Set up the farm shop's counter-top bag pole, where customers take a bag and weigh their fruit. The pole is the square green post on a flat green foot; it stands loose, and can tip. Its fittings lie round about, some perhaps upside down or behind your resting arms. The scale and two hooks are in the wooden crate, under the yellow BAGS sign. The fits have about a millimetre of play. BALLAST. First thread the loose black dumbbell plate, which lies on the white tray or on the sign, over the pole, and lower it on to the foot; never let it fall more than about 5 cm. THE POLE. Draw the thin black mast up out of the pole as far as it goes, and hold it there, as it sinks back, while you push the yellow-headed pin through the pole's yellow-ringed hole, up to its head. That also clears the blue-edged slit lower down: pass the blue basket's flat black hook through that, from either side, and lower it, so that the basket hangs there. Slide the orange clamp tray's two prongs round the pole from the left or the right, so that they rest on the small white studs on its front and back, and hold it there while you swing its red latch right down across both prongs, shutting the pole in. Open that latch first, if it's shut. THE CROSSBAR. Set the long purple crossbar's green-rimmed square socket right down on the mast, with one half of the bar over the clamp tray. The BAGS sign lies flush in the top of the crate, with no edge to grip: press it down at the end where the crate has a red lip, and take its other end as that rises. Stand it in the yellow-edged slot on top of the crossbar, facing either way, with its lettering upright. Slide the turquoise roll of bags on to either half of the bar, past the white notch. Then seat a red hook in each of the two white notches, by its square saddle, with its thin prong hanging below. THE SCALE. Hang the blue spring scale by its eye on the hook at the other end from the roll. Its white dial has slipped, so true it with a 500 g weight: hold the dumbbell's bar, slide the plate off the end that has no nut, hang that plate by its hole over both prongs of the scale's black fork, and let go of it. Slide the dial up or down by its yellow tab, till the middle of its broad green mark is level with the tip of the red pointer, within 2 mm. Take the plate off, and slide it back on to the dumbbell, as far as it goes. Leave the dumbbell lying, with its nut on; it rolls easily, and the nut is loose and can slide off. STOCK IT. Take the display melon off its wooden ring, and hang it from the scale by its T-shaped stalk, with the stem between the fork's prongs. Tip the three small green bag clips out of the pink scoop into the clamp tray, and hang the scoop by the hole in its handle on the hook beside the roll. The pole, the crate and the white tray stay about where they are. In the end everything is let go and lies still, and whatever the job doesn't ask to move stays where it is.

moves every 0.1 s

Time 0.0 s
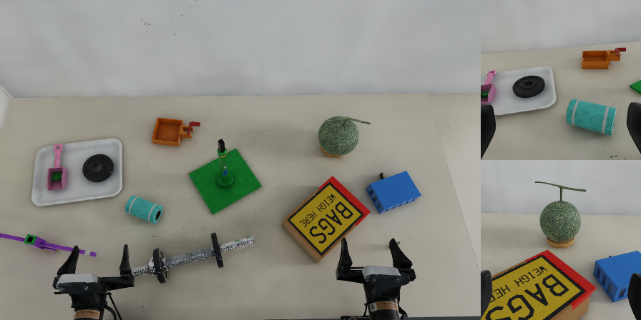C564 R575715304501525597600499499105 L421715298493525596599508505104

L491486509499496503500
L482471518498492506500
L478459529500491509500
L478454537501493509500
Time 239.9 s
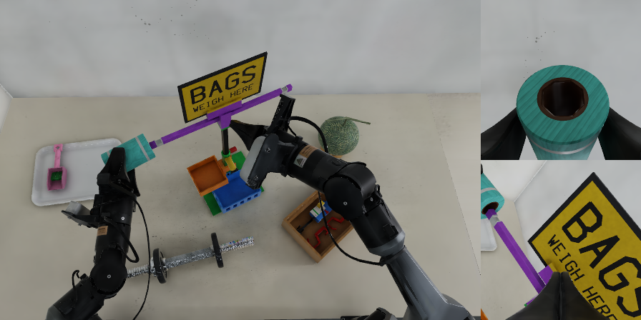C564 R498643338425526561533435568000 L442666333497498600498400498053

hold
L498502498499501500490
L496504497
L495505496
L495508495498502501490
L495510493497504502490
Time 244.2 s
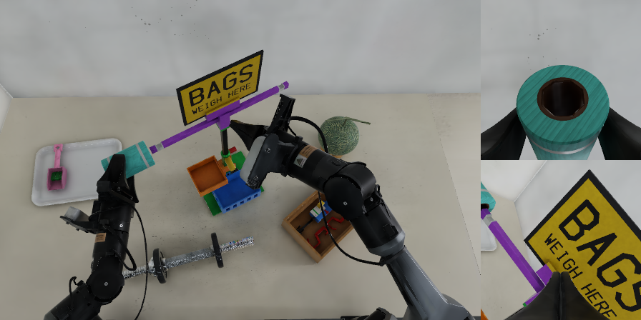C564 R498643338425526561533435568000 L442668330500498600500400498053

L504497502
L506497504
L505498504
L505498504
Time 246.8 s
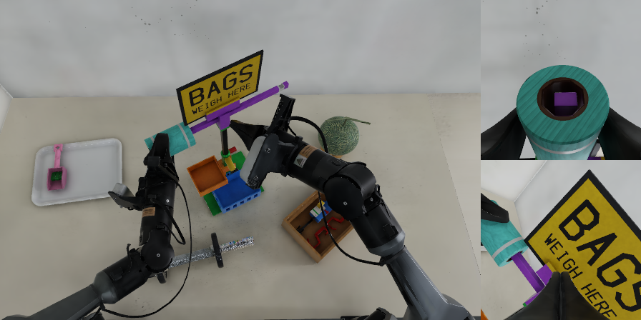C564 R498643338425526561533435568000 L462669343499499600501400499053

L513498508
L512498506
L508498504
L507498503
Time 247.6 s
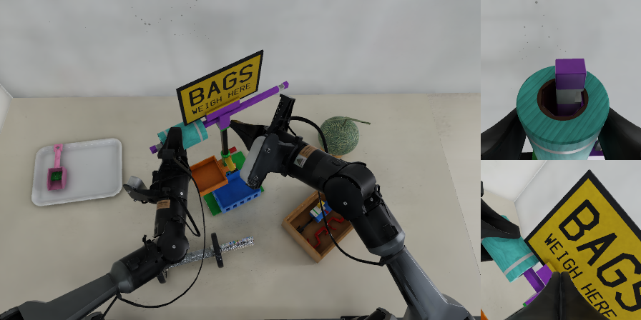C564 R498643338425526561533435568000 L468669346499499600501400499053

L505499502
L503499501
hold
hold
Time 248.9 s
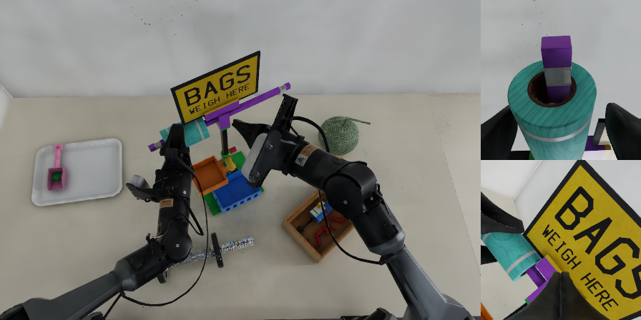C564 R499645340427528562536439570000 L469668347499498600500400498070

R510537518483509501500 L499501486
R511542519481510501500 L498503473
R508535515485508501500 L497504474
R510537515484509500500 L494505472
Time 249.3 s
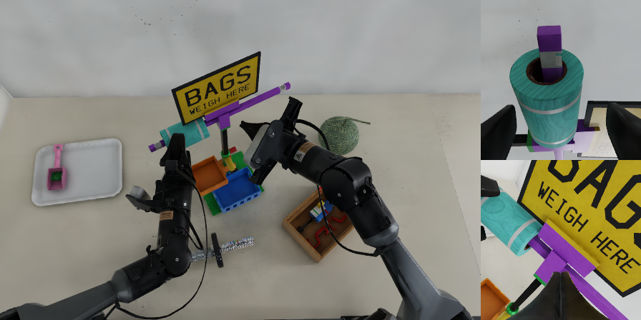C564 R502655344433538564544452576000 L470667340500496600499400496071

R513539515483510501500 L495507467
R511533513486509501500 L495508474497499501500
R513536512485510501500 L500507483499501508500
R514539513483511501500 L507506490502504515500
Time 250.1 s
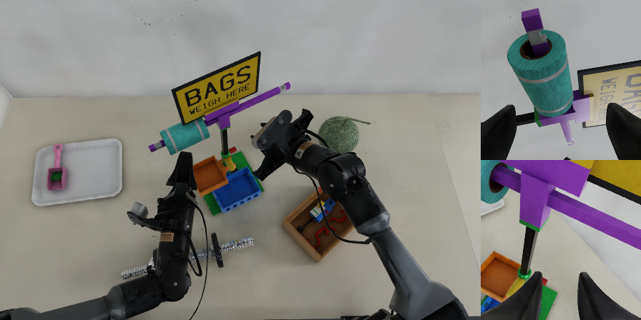C564 R511674351446555563563477574029 L473667331507492599518402491071

R516535508486511501500 L512505501503506518500
R518538508484513501500 L514506501504507520500
R514531506487511501500 L511506501503505516500
R517533505486512501500 L513508501503506517500
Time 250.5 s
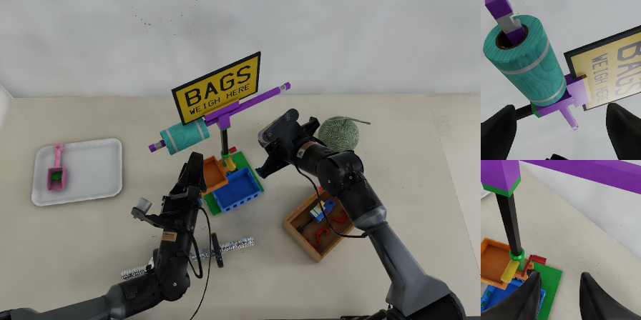C564 R516683353453563561572488568030 L477666332514488598533407484071

R520537505485514501500 L514508501504506520500
R525542505483517502500 L517510501506507524500
R527545504482518501500 L518511501507507525500
R528544502482519501500 L518512500507506525500
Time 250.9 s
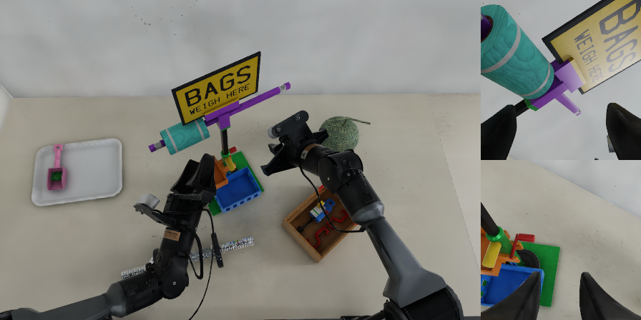C564 R523694354462572558583500555030 L481666332524484596551418474071

R528543500483519501500 L518512500507506526500
R529542498484520501500 L517513500507506526460
R529541497484520501500 L517514500507506526460
R529540495484520501500 L516515499507505525467
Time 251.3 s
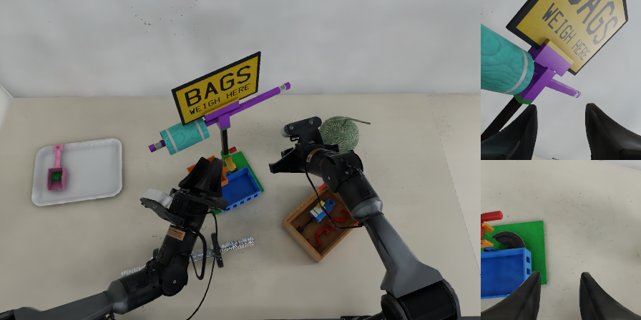C564 R532706354473581552593509535030 L486666331534482592567436463033

R530539494484520501500 L516515498508505525486
R530538492485521500500 L515515498508505525495
R530537491485521500500 L514516498509505525500
R531536489486521499500 L513517498509505525500
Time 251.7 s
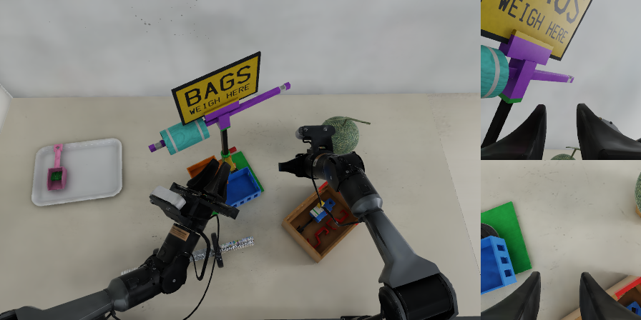C564 R541716352483588544598514511030 L491667330544482588578459453024

R531536488486522499500 L513517497509504524500
R531535487487522499500 L512517497509504524500
R531534485487522499500 L512518497510504524500
R531533484487522498500 L511518497510504524500
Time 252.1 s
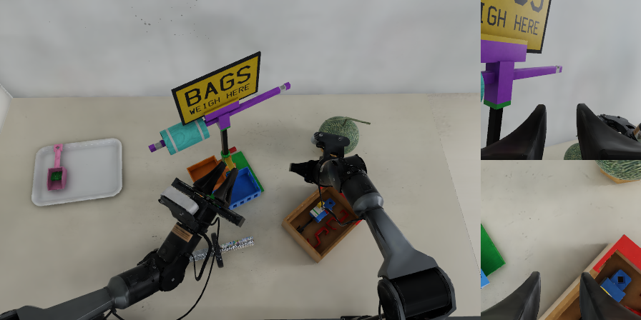C564 R550726349493593536598513485030 L495669329553482583582486445024

R531532483487523498500 L511519496510504524500
R532531481488523497500 L510519496510504523500
R532530480488523497500 L509519496511503523500
R532529478488523496500 L508520496511503522500
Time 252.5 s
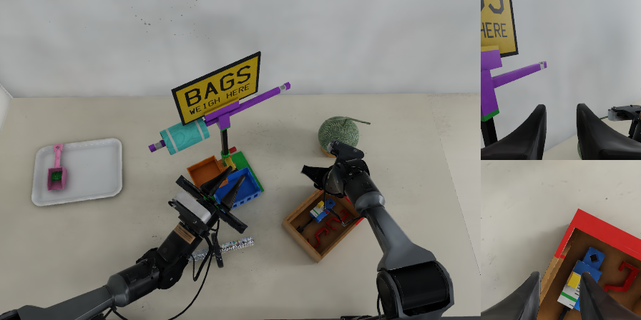C564 R559734344503597526591508459030 L499671327561484578579513441024

R531529478489523496500 L508520496511503522500
R531529476489523495500 L507520496511503522500
R531528475489523495500 L507520495512503522500
R531531474490523494500 L506521495512503522500
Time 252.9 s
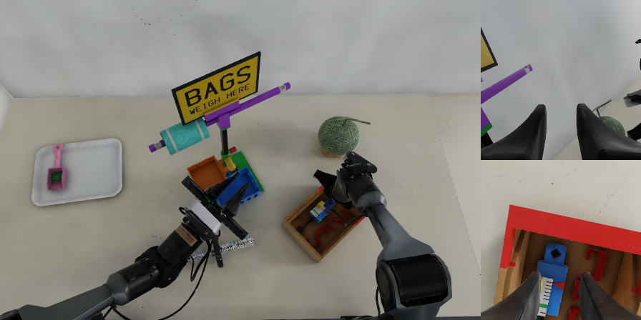C564 R568742338512598515578501437030 L502674325568487573571540442024

R529532476491522494500 L505521496511503520500
R522526481493516495500 L503518498507502515500
R513515488495509497500 L503519497508502515500
R506507495498503498500 L504519497509503517500
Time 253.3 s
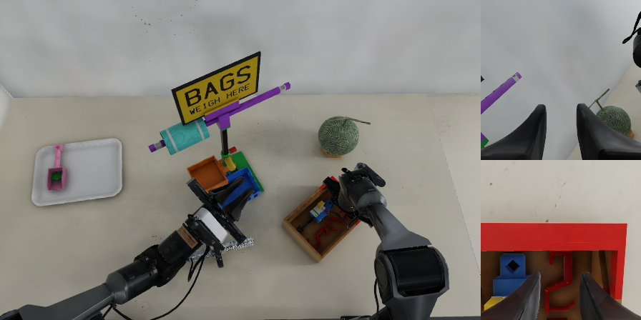C564 R574748333517598506566493425030 L504676323573490568560558445024

R504504497 L504521496512503519500
R504504497 L504522495513503520500
R503504497 L504523494513503520500
R503504497 L503523495513504520500
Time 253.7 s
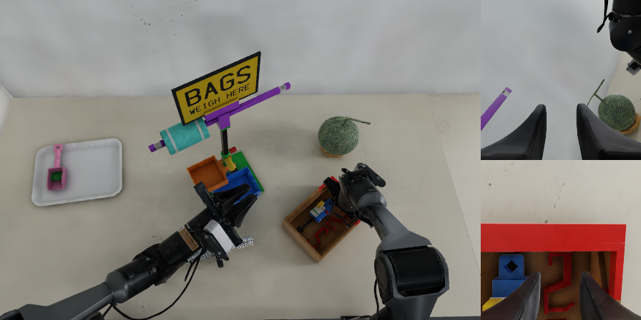C564 R575748333518598506566493425030 L506680320578494562543578454024

R503504497 L502522496512503518500
R502503498 L501521496511503516500
L500519497509502514500
L500519498507502513500
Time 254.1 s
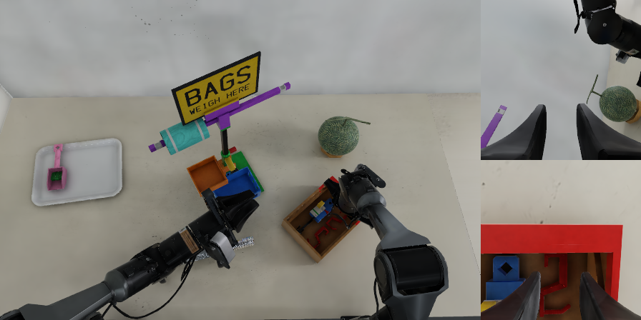C564 R575749332519598505566491425030 L507683318582498557527590465024

L500519499507501512500
L499519499507501512500
L498517500505501510500
L498514501502500507500
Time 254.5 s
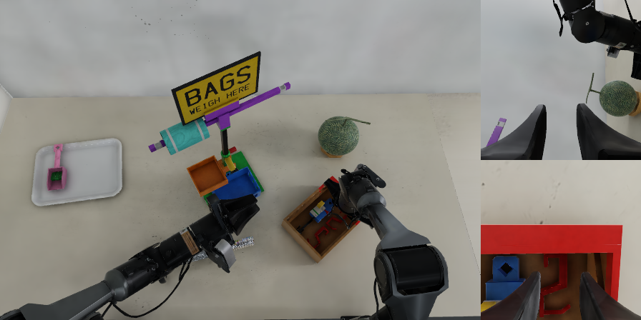C564 R575749332519598505566491425030 L508685316584500554517595473024

L497512502499499504500
L497511503497498503500
L497511504497498502500
L497511504497498502500
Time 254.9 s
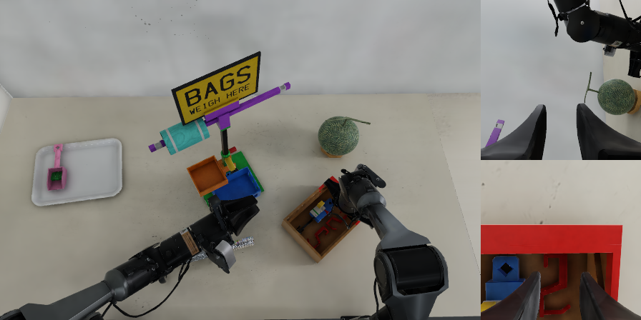C564 R575749332519598505566491425030 L508686316584502554515595474024

L497508503497498501500
L497505503
L498503503
L499501502
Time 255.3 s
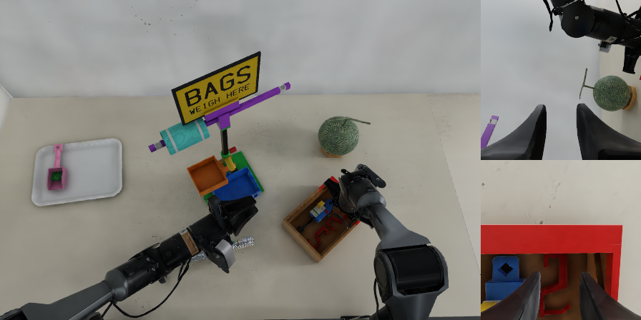C564 R575749332519598505566491425030 L508688317583504555514595472024

hold
hold
hold
hold
L501504496506503505500
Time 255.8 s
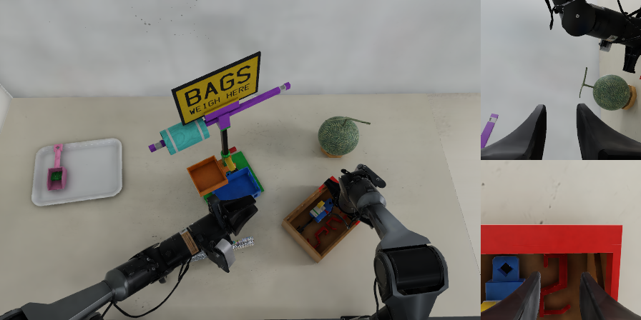C564 R575749332519598505566491425030 L507688317583504556514595472024

L503509493512505511500
L504512491516507514500
L505514489518508516500
L504515489518508516500
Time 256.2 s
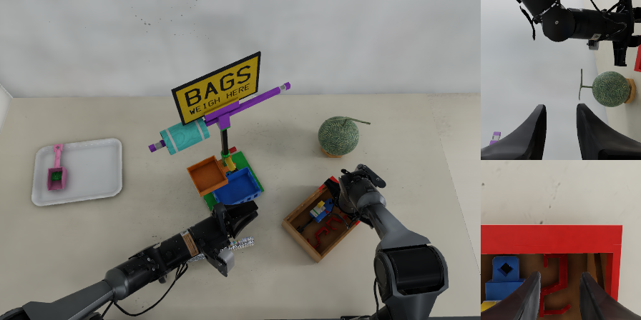C564 R575749332519598505566491425030 L508691315586508551499599486024

L504515488519508516500
L504516488519509516500
L504516489519509516500
L503517489518510516500
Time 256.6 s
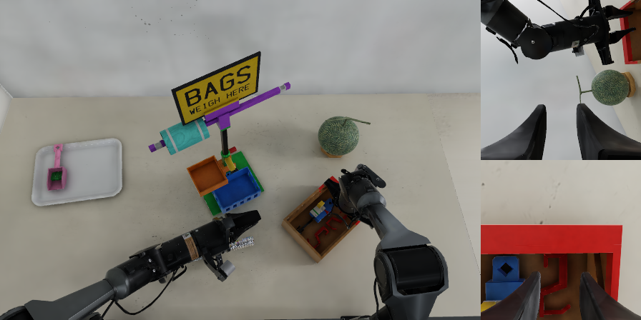C564 R575749332519598505566491425030 L510696311588514545481598507024

L503518489518510515500
L503519489518510515500
L503518490517509513500
L502513493513507510500
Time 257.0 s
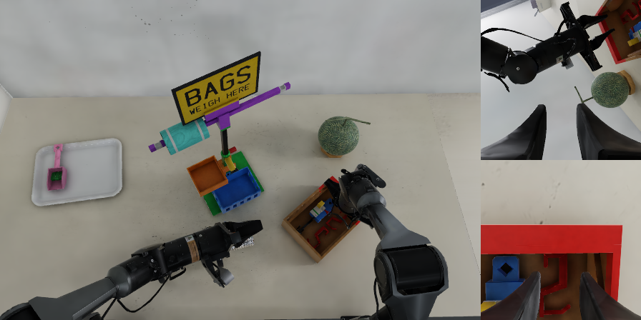C564 R575749332519598505566491425030 L510701309590520539468591526024

L503511494510506508500
L504509495508506507500
L505509496508505506500
L506508496508505506500
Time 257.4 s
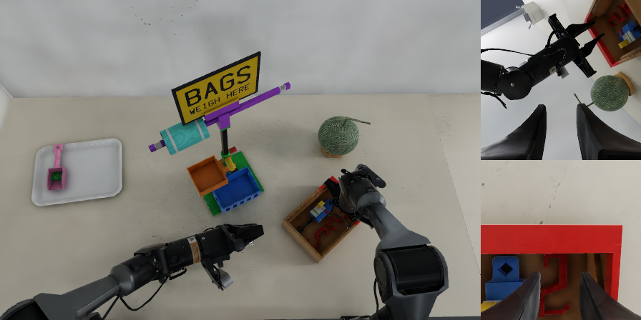C564 R575749332519598505566491425030 L511705307590524536463586535024

L506506497508505505500
L506504497507505504500
L506500497505504503500
L505498497504503501500
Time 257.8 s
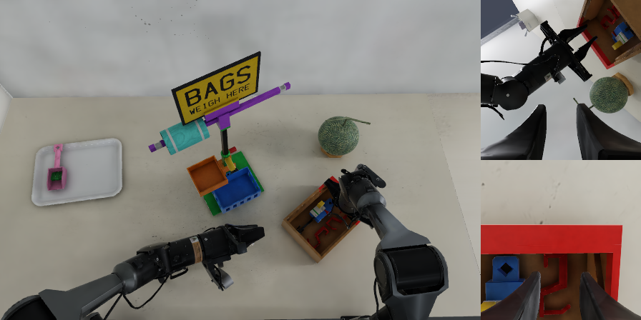C564 R575749332519598505566491425030 L512707307590527535460582540024

L504496497503502500500
L504496498502502500500
L503496498
L503496498
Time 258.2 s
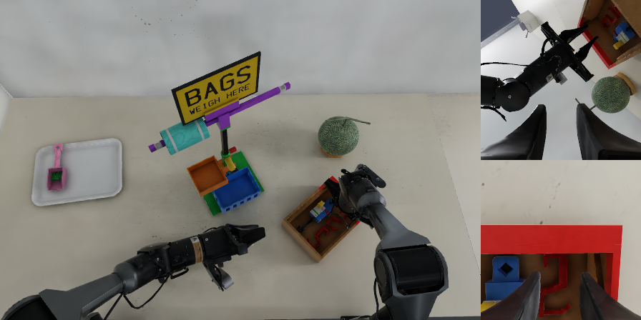C564 R575749332519598505566491425030 L512707307590527534460582541024

L503497498
L502498499
hold
hold
